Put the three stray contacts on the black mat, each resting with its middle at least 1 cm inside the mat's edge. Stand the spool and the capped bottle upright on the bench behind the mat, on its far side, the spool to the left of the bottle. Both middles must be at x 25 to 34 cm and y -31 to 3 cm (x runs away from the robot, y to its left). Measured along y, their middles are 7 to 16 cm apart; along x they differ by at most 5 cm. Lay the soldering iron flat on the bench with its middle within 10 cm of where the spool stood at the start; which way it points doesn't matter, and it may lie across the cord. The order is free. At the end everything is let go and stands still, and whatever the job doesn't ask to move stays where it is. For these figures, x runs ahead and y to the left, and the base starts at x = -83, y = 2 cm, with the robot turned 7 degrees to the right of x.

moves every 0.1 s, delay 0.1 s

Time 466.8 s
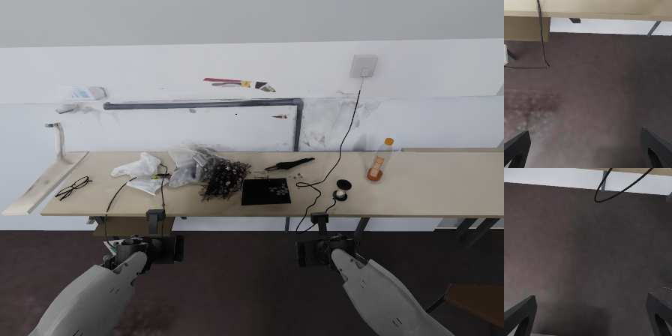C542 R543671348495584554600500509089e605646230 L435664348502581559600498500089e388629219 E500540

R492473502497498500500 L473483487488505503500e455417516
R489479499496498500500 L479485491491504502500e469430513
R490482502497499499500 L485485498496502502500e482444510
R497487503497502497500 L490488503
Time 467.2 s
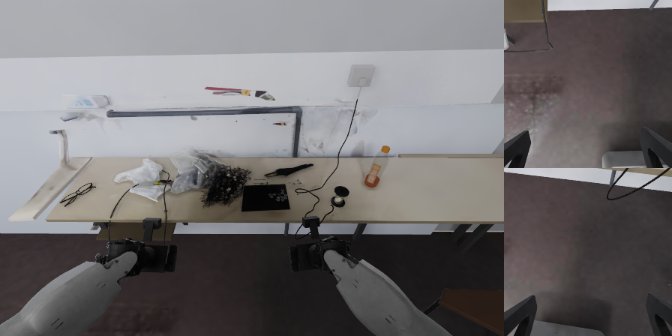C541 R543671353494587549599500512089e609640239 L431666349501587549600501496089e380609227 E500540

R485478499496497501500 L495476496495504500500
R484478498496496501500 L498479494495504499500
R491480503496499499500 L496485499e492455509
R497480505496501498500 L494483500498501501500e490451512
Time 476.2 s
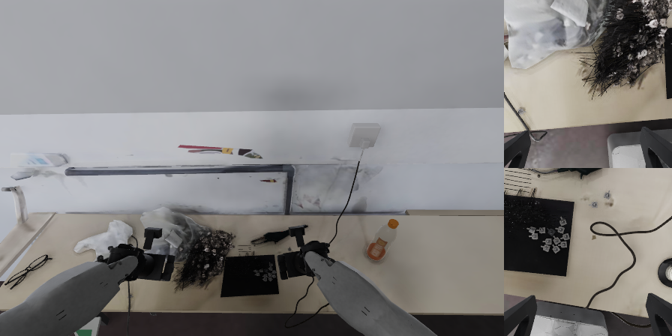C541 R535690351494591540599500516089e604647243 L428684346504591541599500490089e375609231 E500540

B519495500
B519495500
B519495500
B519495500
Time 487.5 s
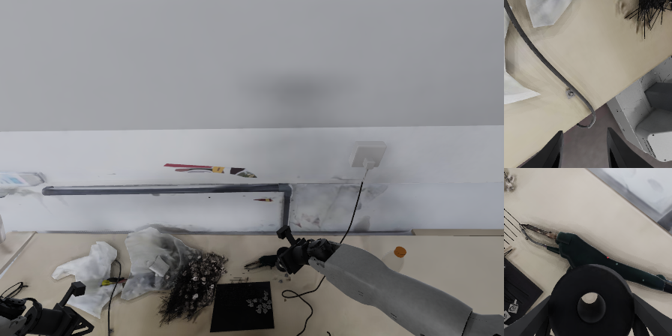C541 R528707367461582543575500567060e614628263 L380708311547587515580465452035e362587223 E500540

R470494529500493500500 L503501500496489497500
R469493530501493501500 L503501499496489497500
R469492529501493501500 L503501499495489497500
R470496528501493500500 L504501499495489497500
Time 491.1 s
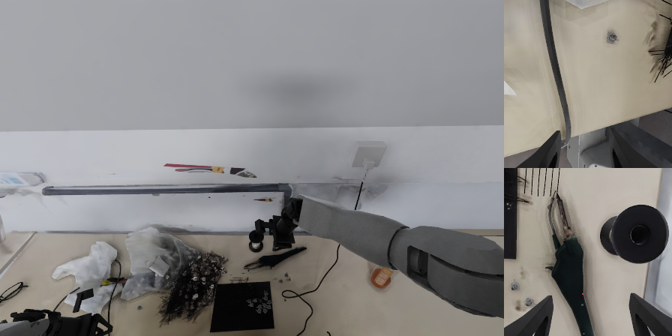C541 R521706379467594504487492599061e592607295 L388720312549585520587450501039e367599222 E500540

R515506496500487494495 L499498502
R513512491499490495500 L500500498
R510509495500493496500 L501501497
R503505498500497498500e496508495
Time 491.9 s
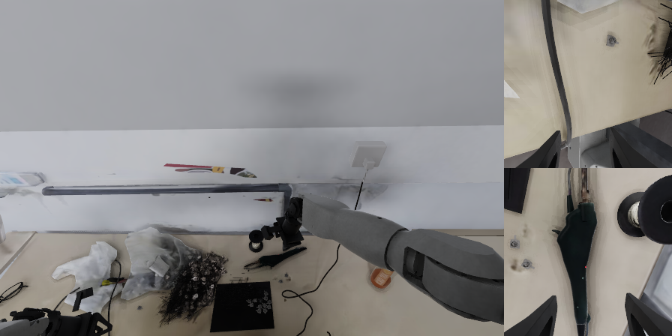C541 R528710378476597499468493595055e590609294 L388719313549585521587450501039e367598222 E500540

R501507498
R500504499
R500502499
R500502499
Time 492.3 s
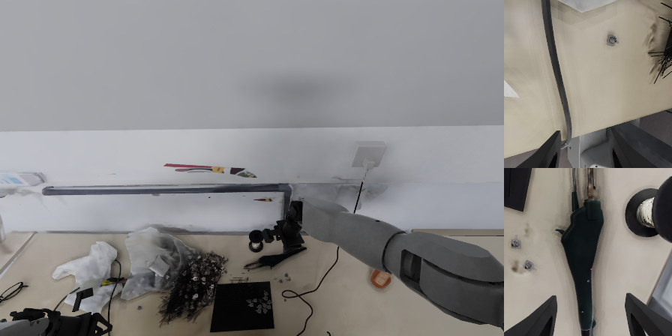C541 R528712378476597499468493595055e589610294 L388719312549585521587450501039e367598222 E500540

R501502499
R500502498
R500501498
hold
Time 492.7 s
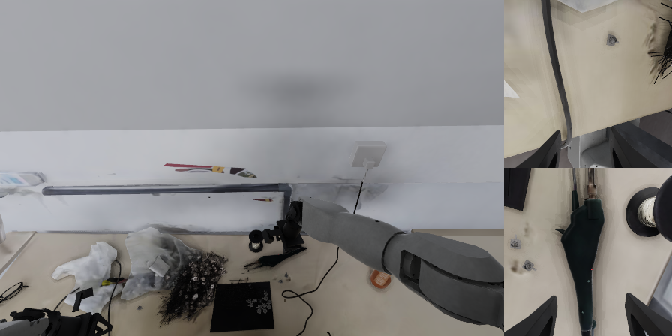C541 R528712378476597499468493595055e589610294 L388719313549585521587450501039e367598222 E500540

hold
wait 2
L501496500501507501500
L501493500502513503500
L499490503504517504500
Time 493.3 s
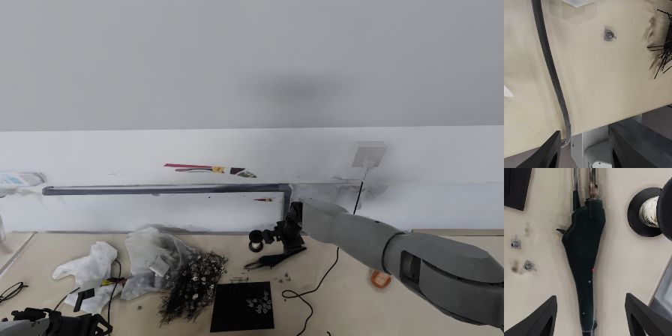C541 R528712377476597499468493595055e589611294 L388719311549586518587451495039e366598223 E500540

L498487505505517504500
L499487506505518505500
L501488504504518504500
L502490504504518504500
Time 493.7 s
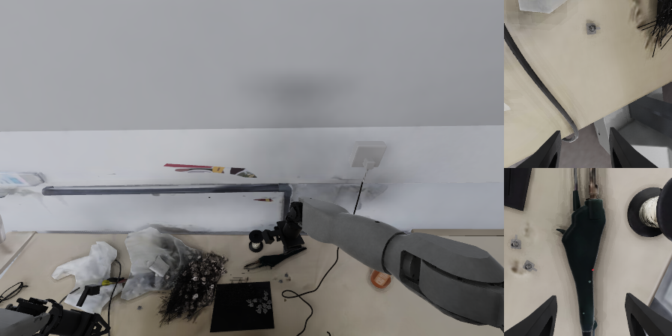C541 R528712377476597499468493595055e589611294 L388716312547588509585459466039e366595226 E500540

L502490506504518504500
L503491506504518505500
L503491507505518505500
L504492506505518504500
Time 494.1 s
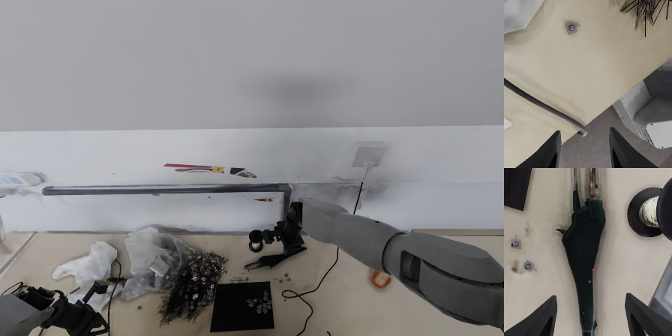C541 R528712377476597499468493595055e589611294 L389713314542591503575467443039e365594228 E500540

L503493506504518504500
L503494506504518504500
L504494508504518504500
L506494508504518504500
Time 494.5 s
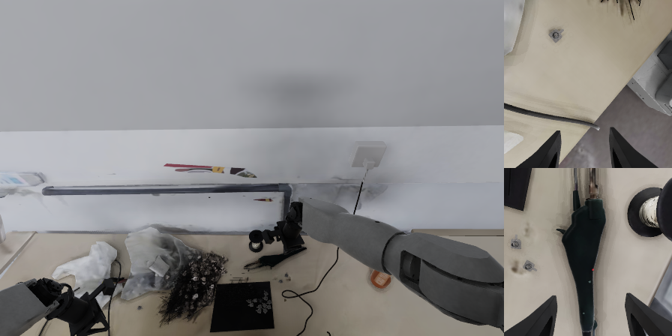C541 R528712377476597499468493595055e589611294 L389712315537593498561475425039e365593231 E500540

L507496508504518504500
L510497507504518503500
L509497507504518503500
L509497507504518504500
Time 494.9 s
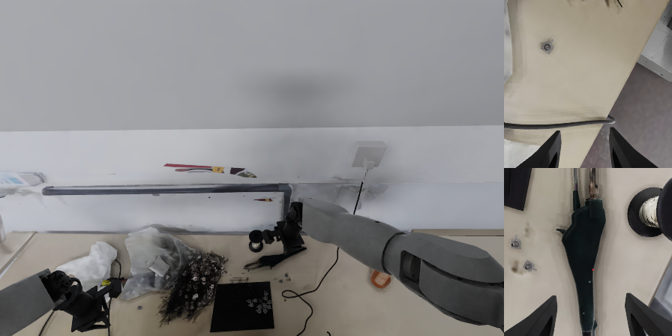C541 R528712377476597499468493595055e589611294 L391711317529596495538483409039e366593234 E500540

L508497508504518504500
L509497509504518503496
L509498509504518504500e504506505
L509498508504519504500e504506504
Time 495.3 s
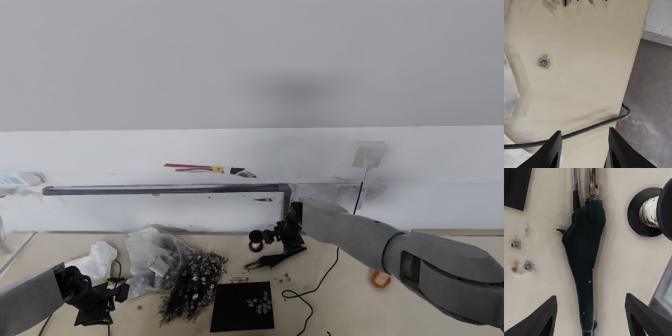C541 R528712377476597499468493595055e589611294 L392710320520598494513491401035e367594236 E500540

L511500506503518503500
L510502502502518504500
L509500505503518504500
L510497510504518504500
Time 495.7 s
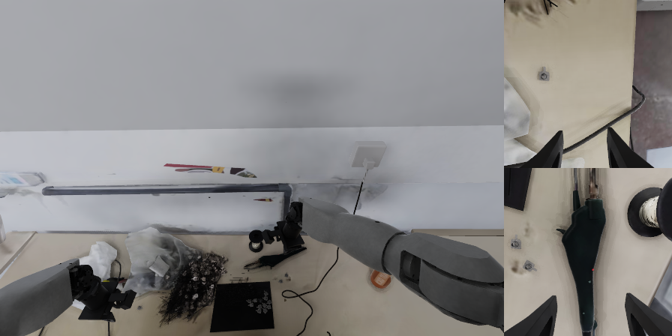C541 R528712377476597499468493595055e589611294 L395711321514599493490495401035e368595237 E500540

L508497510505518504500
L508497509504519504500
L508499507504519504500
L509498509504518504500
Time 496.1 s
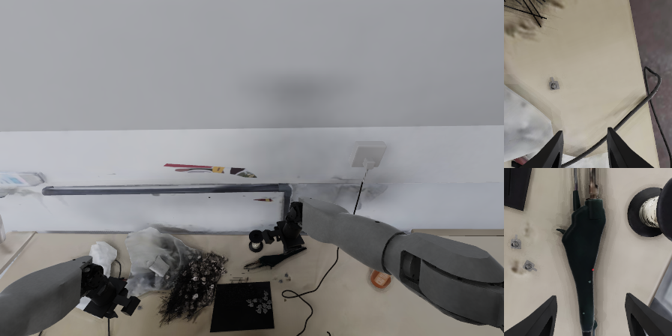C541 R528712377476597499468493595055e589611294 L397711324506600496464499407035e369595239 E500540

L509498509504518503500
L509499508504518503500
L508500507504518504500
L507500506504518504500
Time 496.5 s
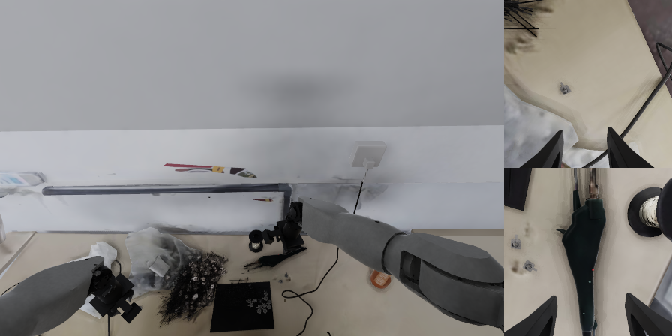C541 R528712377476597499468493595055e589611294 L399711327499600501441501419035e369596241 E500540

L507500506504518504500
L507500506504518504500
L506501506504518504500
L507507507503513502500
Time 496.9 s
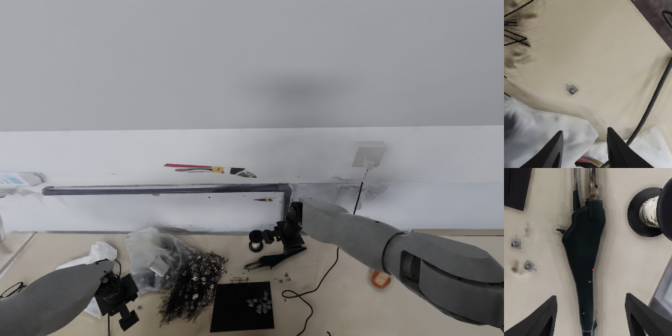C541 R528712377476597499468493595055e589611294 L401712329493599509420500440035e370596242 E500540

L507511508501507501500
L508511507501503501500
L506506505
L503505503
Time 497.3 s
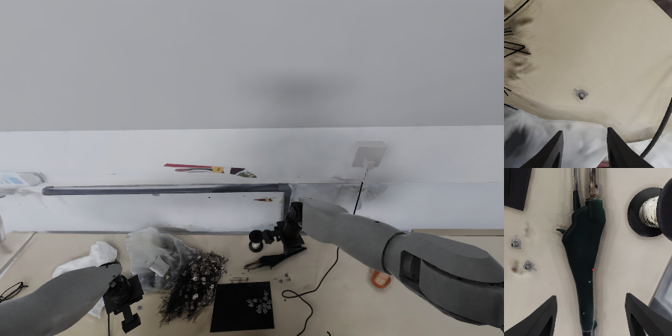C541 R528712377476597499468493595055e589611294 L404716331493599510416500446035e372598244 E500540

L500506502
L499508501
L501508501
L502508501
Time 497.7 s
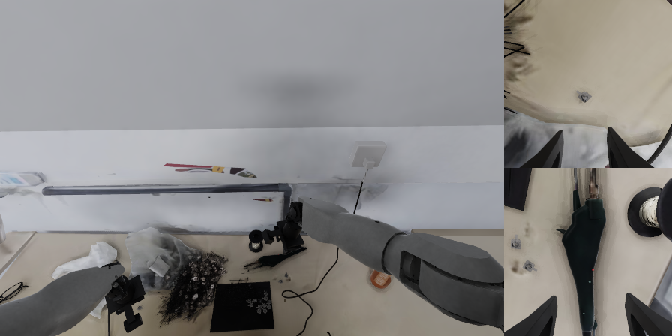C541 R528712377476597499468493595055e589611294 L403718332493599511416500446035e373600244 E500540

L502507501
L501504499
L501502499
hold
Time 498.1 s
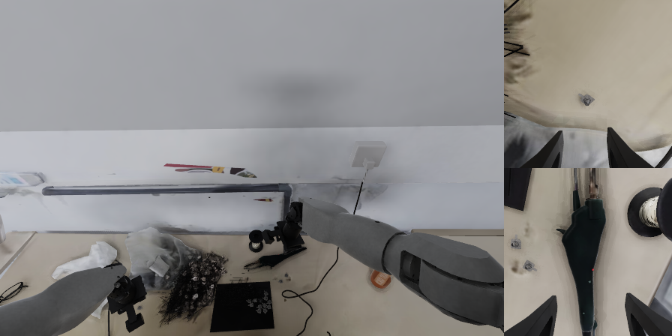C541 R528712377476597499468493595055e589611294 L403719332493599511416500446035e374601245 E500540

hold
hold
hold
hold
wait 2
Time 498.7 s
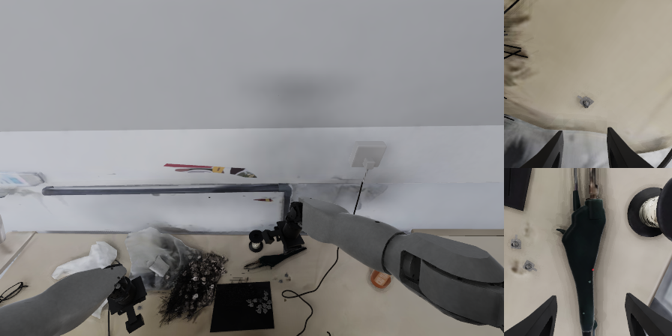C541 R528712377476597499468493595055e589611294 L403720332493599511416500446035e374601245 E500540

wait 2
R497507498499499500500 L500504500
R495515495497498501500 L500509500
R493521493497499500500 L501514499
R493522492 L502514498
R494518493 L501511499
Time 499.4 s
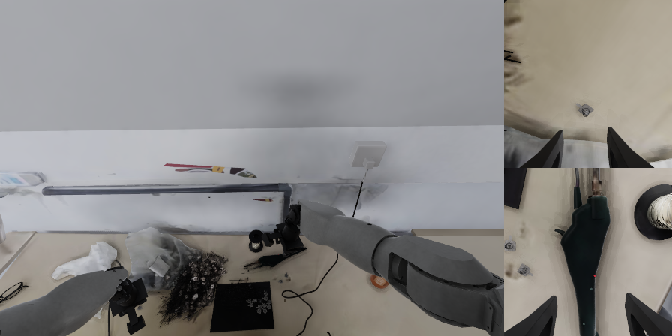C541 R527719376476597496467496594055e582613293 L403725332493599511416500446035e376603246 E500540

R496513496499499501500 L501508500
R498507498 L500504501
R499505500 L500503500
R499506500 L500503500
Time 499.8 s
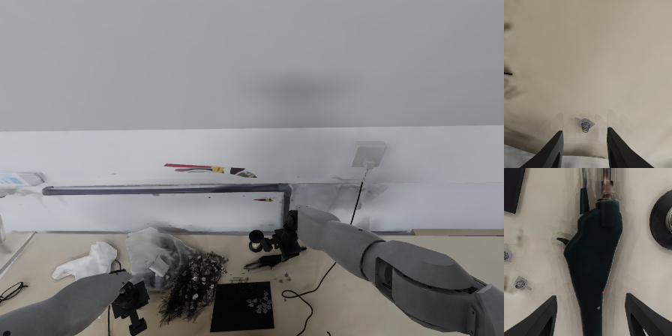C541 R527723376475597495466496594055e577615292 L403727332493599511416500446035e377605246 E500540

R497507499 L500504500
R497508497 L500504500
R498508497 L501504500
R499506498 L500503500
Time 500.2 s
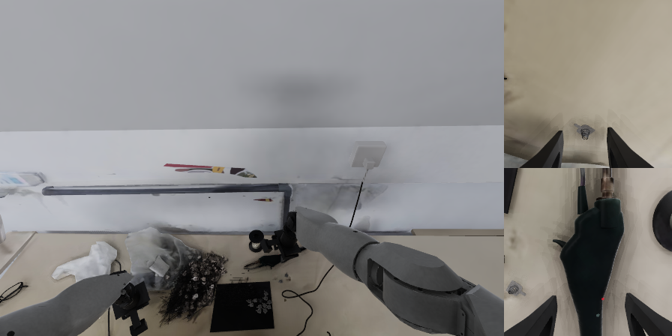C541 R527726376475597495466496594055e573616292 L403729332493599511416500446035e378606247 E500540

R498503499
R498501499e494503497
hold
R499501496
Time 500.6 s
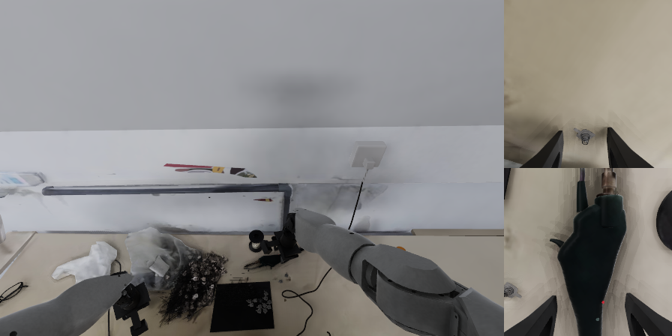C541 R527727376476597496466495594055e571617291 L403730332493599511416500446035e378607247 E500540

R500501496
R500500498
hold
hold
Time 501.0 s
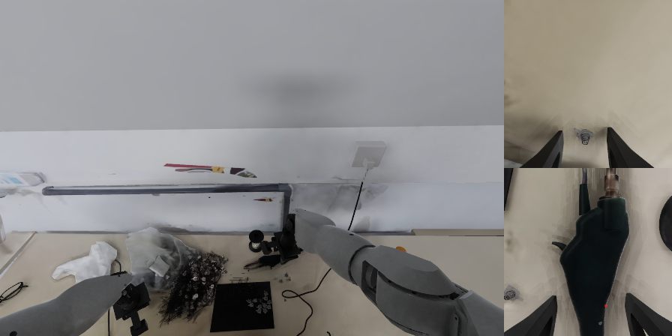C541 R527728375476597495466496594055e570617291 L403730332493599511416500446035e378607247 E500540

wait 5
R500502500
R500506500
R499504500500500500495 L500498500500501500495
R496501499500500500495 L500498500500501500495
R498498501500500500494 L501498500500500499494
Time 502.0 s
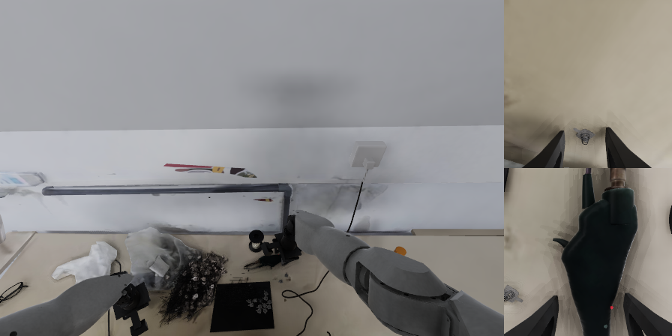C541 R527730375476597495466497594050e567618290 L403730332493599511415500447030e378607247 E500540

R499498501500500500494 L501499500500500499494
R499498501501500500494 L500498500500500500494
R500498501501500500494 L500498500500500500494
R500498501500500500494 L500498500500500500494
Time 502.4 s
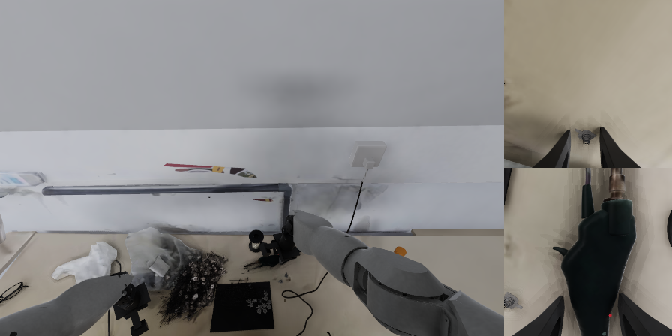C541 R526729375475597495465496594043e566618290 L403730332493599511415501447022e378607247 E500540

R503499502500501500494 L500499500500500500494
R502499501500500500494 L500499501500500500494
R500498500500500500494 L500499500500500500494
R499498500500500500494 L500499500500500500495
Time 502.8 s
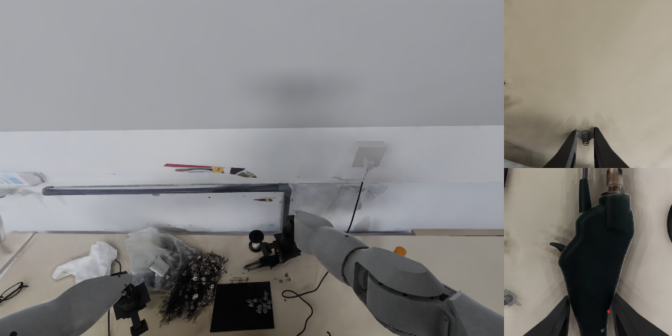C541 R527730375476597495466496594034e566618290 L403730332493599511415501447012e378607247 E500540

R498498500500500500495 L500499500500500500495
R499499500500500500495 L500499500500500500495
R500499500500500500507 L500499500500500500495
L500498500500500500495
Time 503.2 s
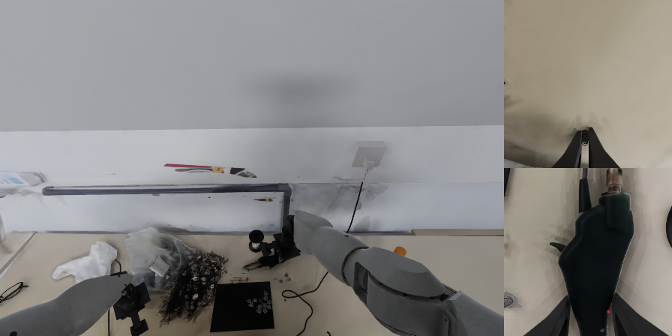C541 R526729375476597495466496594034e567618290 L403730332493599511415501447006e378607247 E500540

L500498500500500500495
R500493500 L500493499500500500507
R500487500 L501486499
R502479500 L500475497
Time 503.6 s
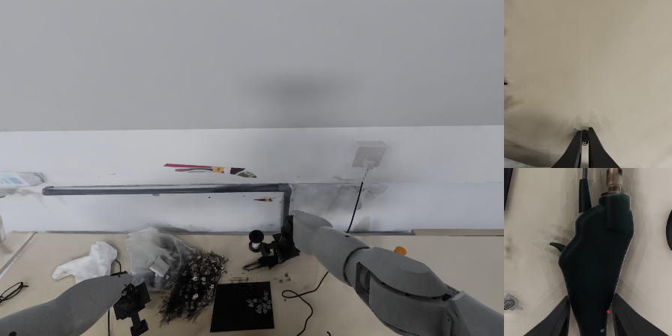C541 R525729374476597495465497594034e569618290 L404730331494599511415501447006e377606247 E500540

R506471504 L499468497
R506471507 L497470500
R503475508 L497476502
R501486504 L499487500
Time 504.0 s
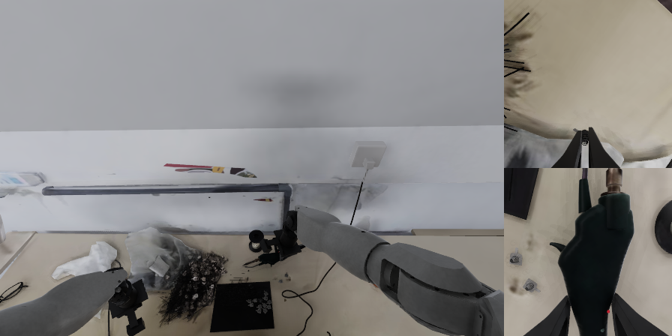C541 R528720375477597495466497594034e581616291 L404719330494599511415500447006e373601244 E500540

R498493501 L499494500
R497496500 L500498500
R498497501
R498497501
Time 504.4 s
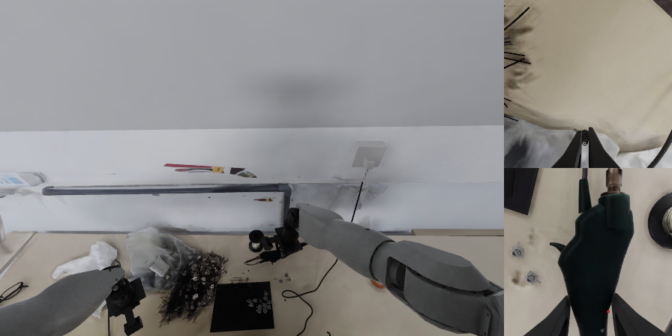C541 R527719374476597495466497594034e583615292 L404718330494599511415500447006e372599244 E500540

R499497501
R499497501
R499497501
R499498501
R500498501
R500498501
L499498501
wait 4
R504495492 L507497496499502500500
R508492485500502500500 L514496491499503500500
R517492476500503500500 L525493488500505500500
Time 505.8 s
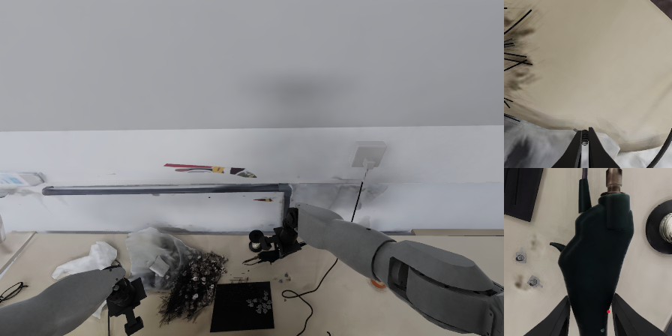C541 R525717373476597495466496594034e586614291 L406717329494599510415500448006e372599243 E500540

R528495470500505499500 L528492483500506500500
R531498468500505499500 L527492482500506500500
R528502465499504500500 L526493482500507500500
R525502465499505500500 L527494481500507500500
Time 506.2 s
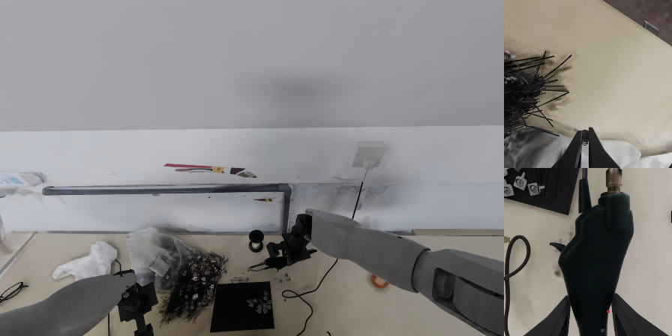C541 R533714363476597497471496596034e604614286 L417714324495599512411501455006e371598242 E500540

R521500465499505500500 L529494480500507500500
R516500476499503500500 L520496486500504500500
R519502477500503500500 L522498491499505500500
R524503474500504500500 L527499495499506500500
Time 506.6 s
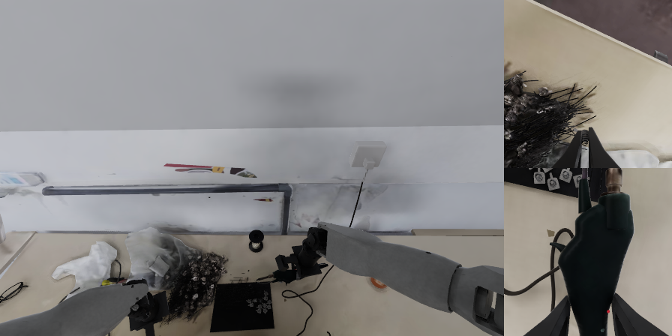C541 R540714351476597498477497597034e618614277 L427712318495599512407500462006e372599242 E500540

R527501468500504500500 L536500496500507500500
R524504477499504499500e523502478 L533500496500506499500
R527506480499504499500e521502478 L530501503500506499500
R529505480500504500500 L530503508500506500500
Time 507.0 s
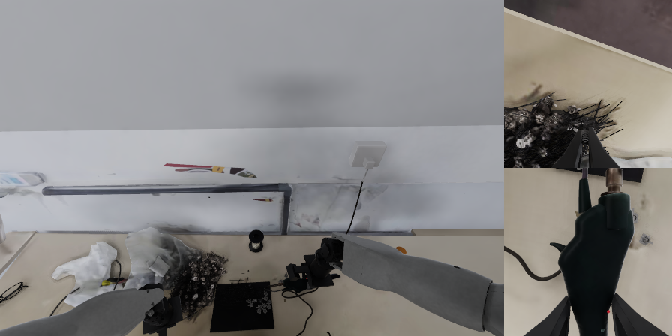C541 R547714343475597499482497598034e627614271 L438712316497599511405500470006e374602244 E500540

R532505475499504500500 L533504511501507500500
R529504485500504499500 L529503507500505499500e514515507
R531504489500504499500 L528503505500505499500e514515507
R532504489500504500500 L531505507500506499500
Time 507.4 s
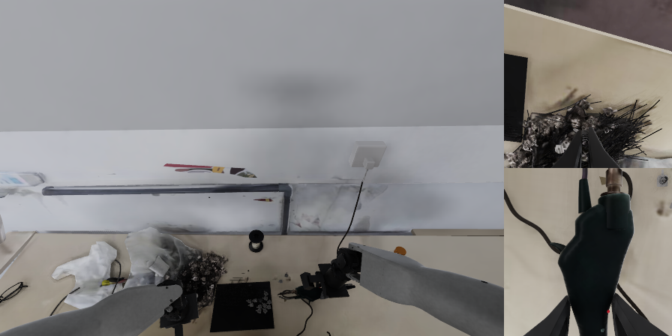C541 R559716336476597500489497599034e636612263 L451713320498599513403501477006e380609249 E500540

R536504488500504500500 L533508505499507500500
R529504491500503499500 L528505504500505499500
R532506491499504499500 L529502509501505499500
R533506490499505500500 L530504509500506500500
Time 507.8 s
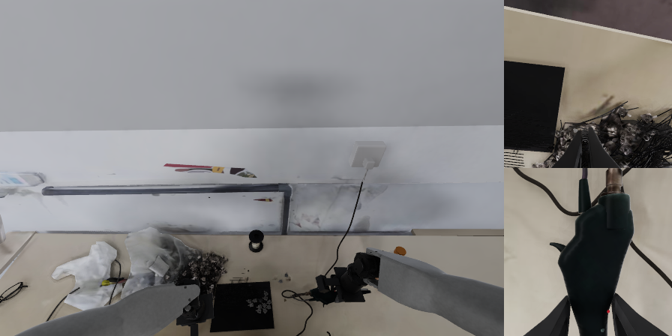C541 R569716334476597502493496600034e641610258 L460716321499599512401501484006e386613252 E500540

R537506489500505500500 L533505511500507500500
R530506490500503499500 L529503506500505499500
R530512491499503499500e508500484 L525509505500504500500
R529517492500503500500 L522518506500504500500
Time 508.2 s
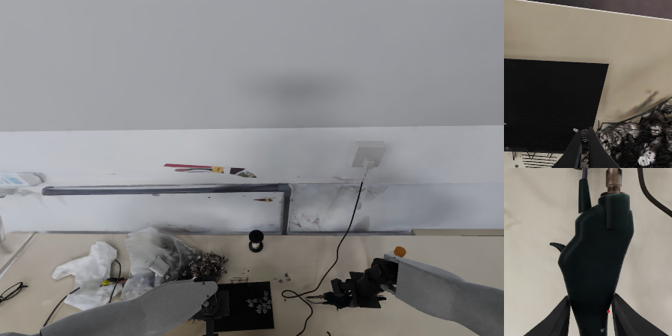C541 R581718331476597503499497600034e646609253 L471718324500599512400501491006e393618257 E500540

R528520489500503500500 L521521507500504500500
R519524488 L517519502500503499500
R512525491 L509518501
R504518495 L503514500
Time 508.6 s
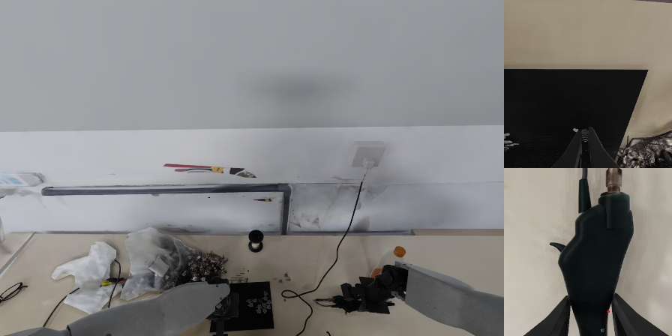C541 R590727329477597504503497600034e646611249 L478726326501599513400501496006e400622260 E500540

R497509497 L498509499
R496503498500499501519 L500504497500500500515
R500501499500499500519 L501502497500500500515
R502501498500499499511 L501501498499501500510
